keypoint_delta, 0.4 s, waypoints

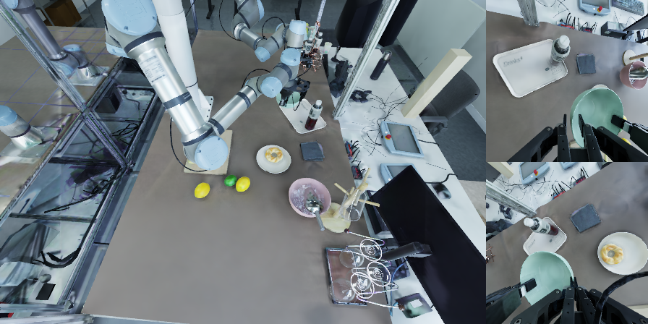R 226 725 878, 12 96 26, -39 29 -87, 2. L 255 728 996, -2 96 -29, -7 -29 -95, 28. Camera 1001, 1 82 57, 100 -1 0

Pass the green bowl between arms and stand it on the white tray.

R500498500498501496502498504 L500500500501500504500498496
